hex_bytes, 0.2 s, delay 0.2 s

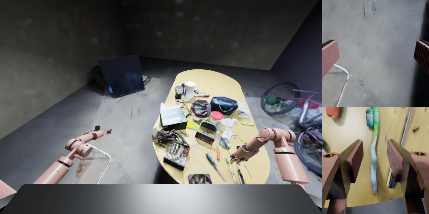R 488 765 287, 0 100 1, 100 0 -5, 29. L -443 725 512, 0 68 73, 100 -2 1, 81. Base. Camera 847, 0 68 73, 100 0 0

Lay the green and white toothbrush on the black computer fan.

7A17F78CB80881081C9EC80080080080080080000C8008007F9
